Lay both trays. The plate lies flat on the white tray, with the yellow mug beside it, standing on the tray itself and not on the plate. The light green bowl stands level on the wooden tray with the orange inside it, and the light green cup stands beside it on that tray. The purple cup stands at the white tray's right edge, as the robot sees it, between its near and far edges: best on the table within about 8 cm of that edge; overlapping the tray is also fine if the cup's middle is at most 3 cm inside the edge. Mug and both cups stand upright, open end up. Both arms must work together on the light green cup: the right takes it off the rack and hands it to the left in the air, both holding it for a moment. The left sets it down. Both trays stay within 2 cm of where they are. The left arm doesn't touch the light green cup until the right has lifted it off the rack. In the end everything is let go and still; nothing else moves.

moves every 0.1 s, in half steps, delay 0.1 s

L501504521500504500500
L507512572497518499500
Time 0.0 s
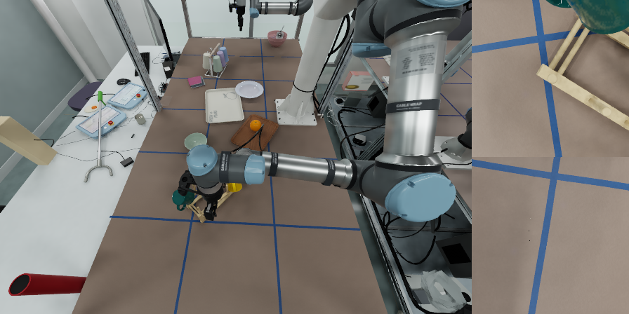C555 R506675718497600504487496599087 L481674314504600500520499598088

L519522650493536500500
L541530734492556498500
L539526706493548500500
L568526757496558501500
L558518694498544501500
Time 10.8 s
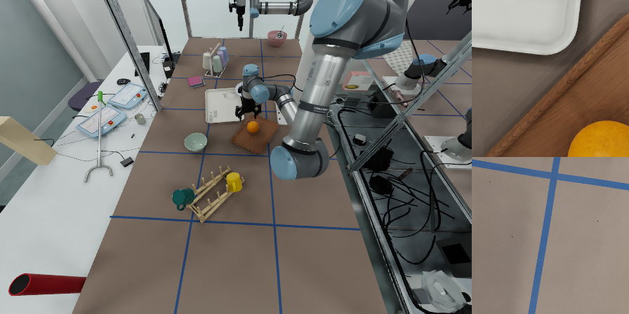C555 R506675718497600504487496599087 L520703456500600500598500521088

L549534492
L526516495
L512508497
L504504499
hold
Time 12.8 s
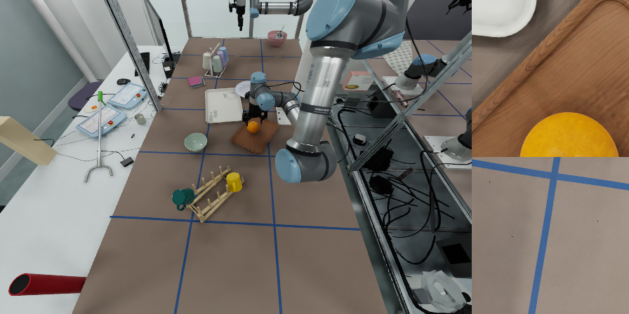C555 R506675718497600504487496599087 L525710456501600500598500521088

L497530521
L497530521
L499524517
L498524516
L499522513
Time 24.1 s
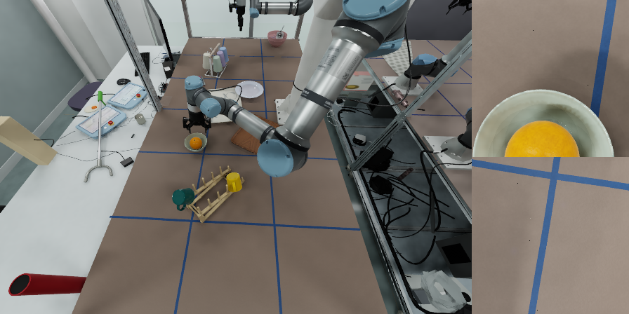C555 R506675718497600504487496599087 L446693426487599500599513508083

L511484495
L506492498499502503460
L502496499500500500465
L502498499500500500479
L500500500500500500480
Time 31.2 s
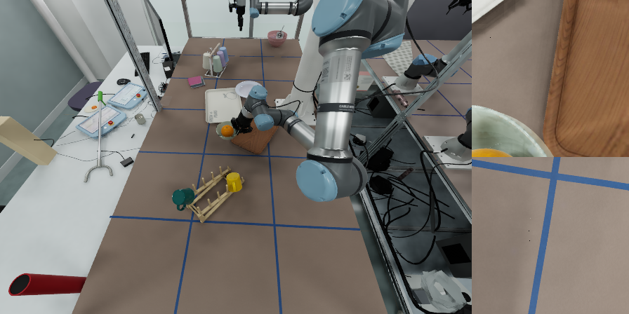C555 R506675718497600504487496599087 L505705433471595512585531458007

L706550508504562499494
L672534504504552499494
L621520502504536499494
L572510501503522501494
L537504502503512501494
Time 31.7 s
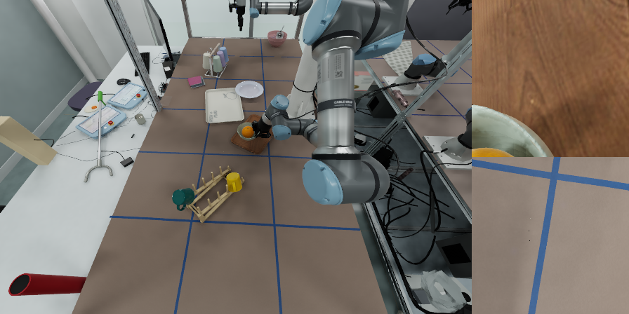C555 R506675718497600504487496599087 L531711434475595521572532438007

L517502501
L507500500
hold
hold
hold
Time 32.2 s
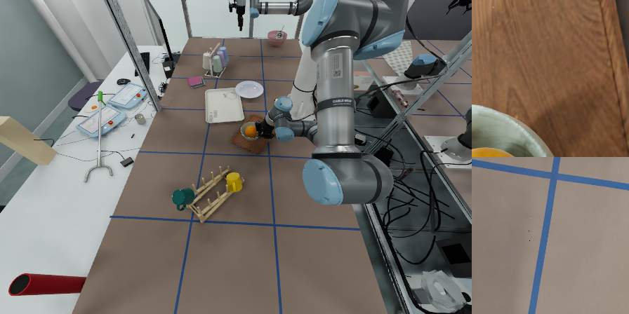C555 R506675718497600504487496599087 L533711434476594522570533436007

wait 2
L500508500
L500514500
L499520498
L498526501
L498528501
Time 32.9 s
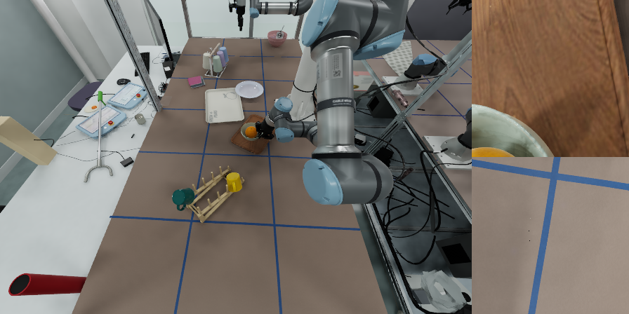C555 R506675718497600504487496599087 L533712434476594522570533436007

L498528501
L501526502
L501524502
L501516502
L501512502
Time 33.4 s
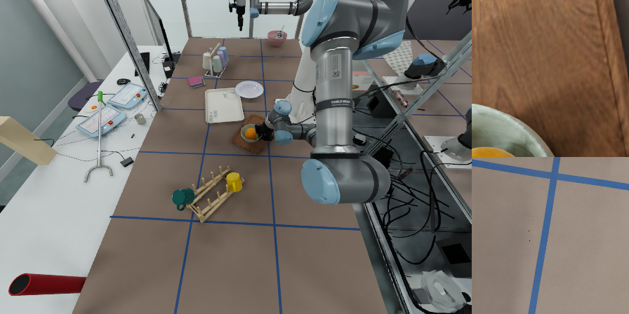C555 R506675718497600504487496599087 L533716434476594522570533436007

L501506502500500500516
L501504502500500500516
L498502501500500500516
L498502501500500500516
L503488498500500500510
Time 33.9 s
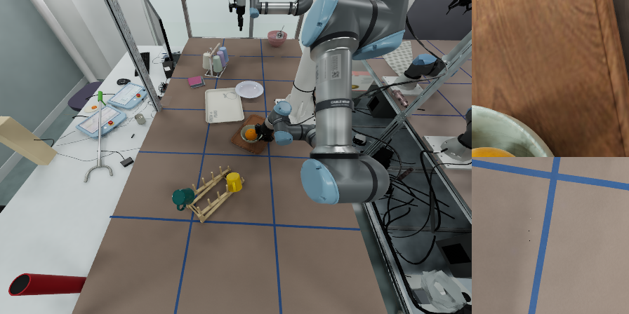C555 R506675718497600504487496599087 L533717434476594522570533436023

L507476496
L509444492
L511416488
L508406490
L507404493
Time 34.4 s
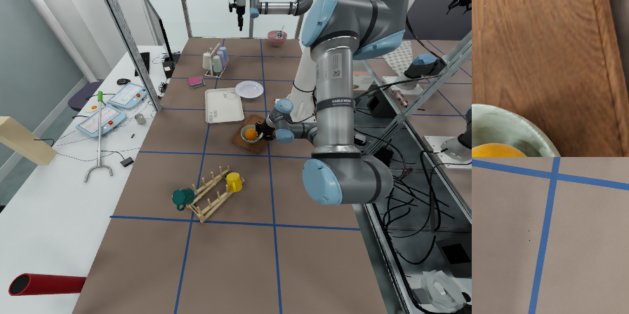C555 R506675718497600504487496599087 L534710433476594522570533436023

L504426495499498498511
L502448496499500498511
L501470497499500498511
L499484498500500500511
L499492498
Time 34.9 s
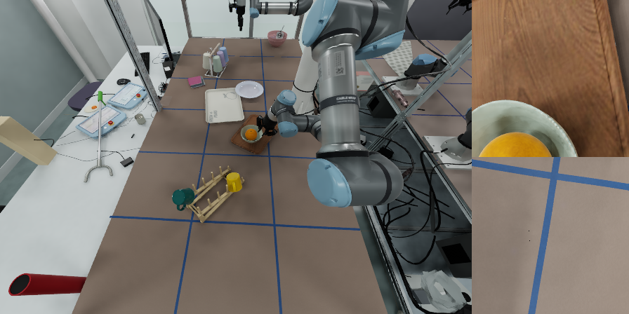C555 R506675718497600504487496599087 L534701433476595522570533436034

L499496498
hold
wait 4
R504490488501494502500
R507478474502490506500
R517452441503476512500
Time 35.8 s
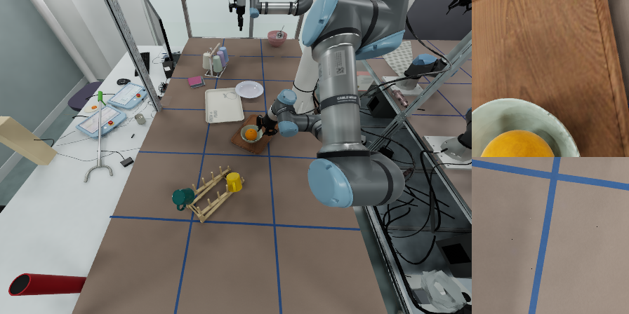C555 R506674717496600504486496599087 L534701433476594522570533436034

R527430413508466519500
R528426408506464520500
R527426410508464519500
R521446434504474514460
R512462456504482509460
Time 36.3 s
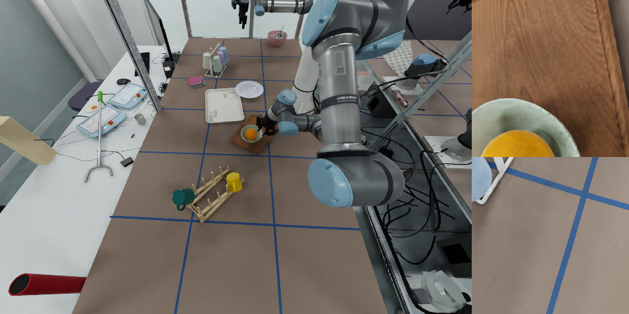C555 R510665706487599505471491595087 L534701433476594522570533436034

R508478476502490506460
R504488488
R501494494501498502460
R501498497500500500464
R499500498500500500478
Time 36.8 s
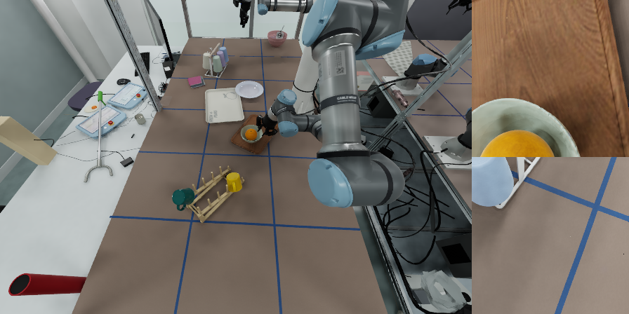C555 R511662702484599505468490594047 L534701433476594522570533436034

R500500500500500500478
R500500500500500500486
R497504499502498499500
R491514494507488500500
R480530487514474500500
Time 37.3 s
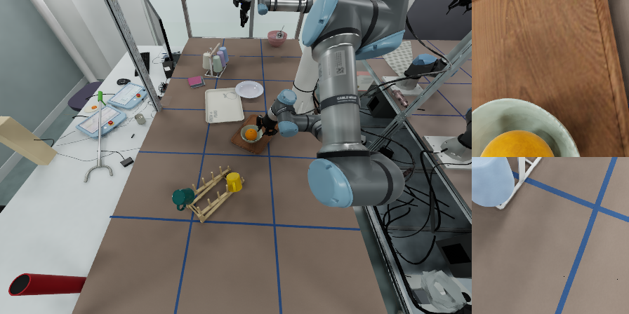C555 R511662702484599506467489594025 L534701433476594522570533436034

R465548475523456502500
R449568459528436503500
R435586437535418506500
R423602412539400508500
R417616380542386513500
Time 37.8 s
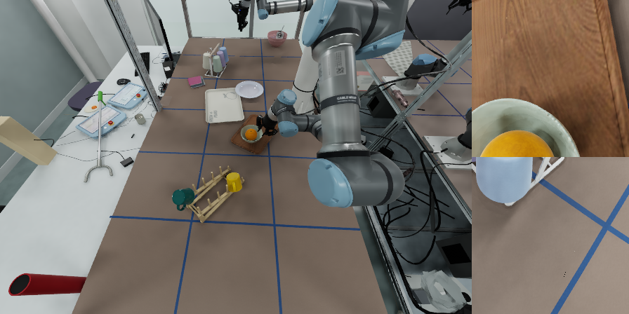C555 R504671697480597514442477578025 L534701433476594522570533436034

R420628345541376519500
R430636305538368525500
R449638268532362531500
R468606308521394525500
R493600285516394528500
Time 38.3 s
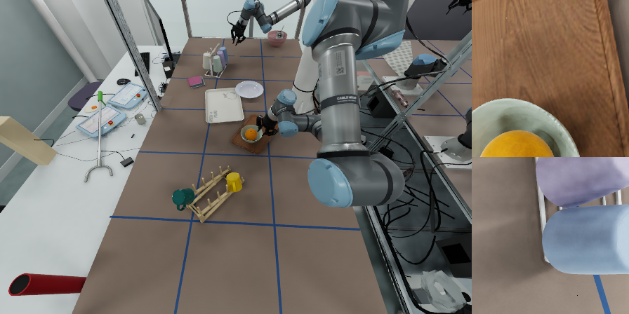C555 R493691671459590513412457520025 L534701433476594522570533436034

R522594263509394532500
R525572309505418526500
R554572283499414532500
R584564270493414533500
R575548315491432527500
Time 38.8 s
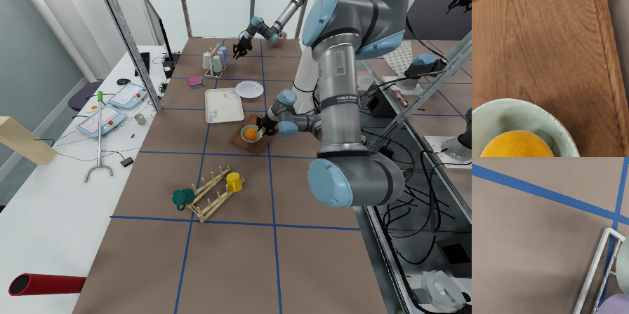C555 R496703640445583493420445477025 L534701433476594522570533436034

R603542303486430530500
R629532303482432531500
R656522300476432533500
R676512308470436531500
R682500333468446528500
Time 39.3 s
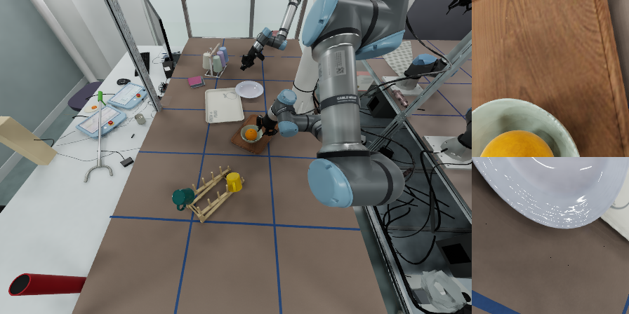C555 R514708609440571464444430456025 L534701433476594522570533436034

R676492363468456524500
R661486395472466519500
R639484423475476514500
R614486447480482510500
R581490466486488507500
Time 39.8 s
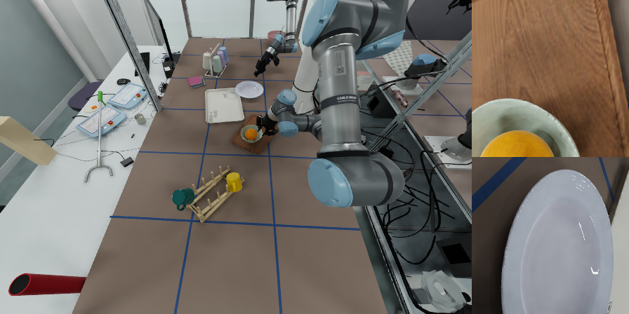C555 R539707591442558442461418458025 L534701433476594522570533436034

R552494480491494504500
R529498490494496502500
R516500495
R508500497
R503500498
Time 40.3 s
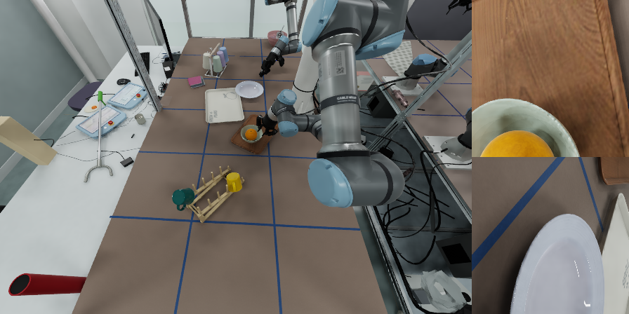C555 R545706589443554438463416460025 L534701433476594522570533436034

hold
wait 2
R499508498
R497516499
R496524498
R493530497
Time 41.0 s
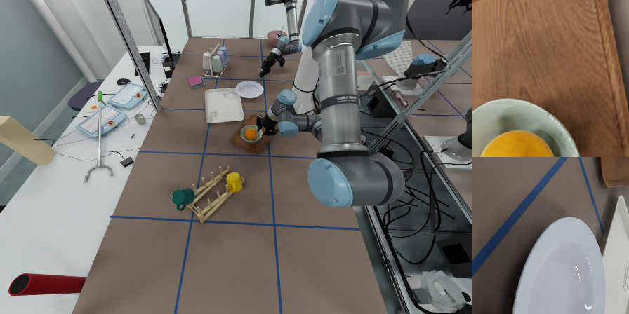C555 R545707588443554438463416460025 L534701433476594522570533436034

R493534497
R491536497
R491536497
R491536497
R491536497
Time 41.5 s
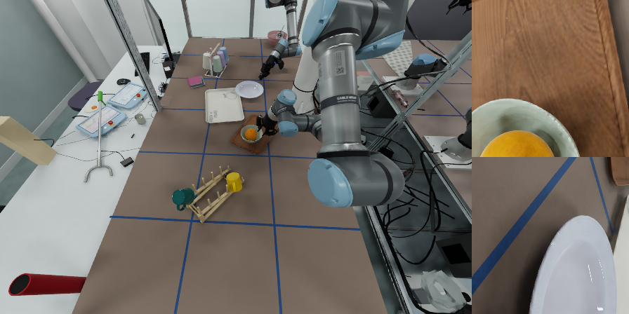C555 R544712588443554438463416460025 L534701433476594522570533436034

R492536495
R492534495
R491532494
R487530492
R486528490
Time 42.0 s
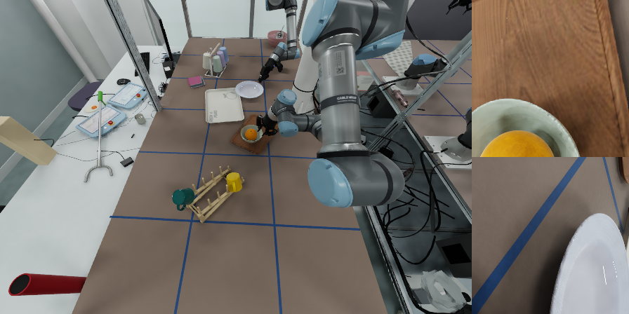C555 R544718587443554438463416460025 L534701433476594522570533436034

R481524486
R480520484
R478516481
R476514478
R476512478
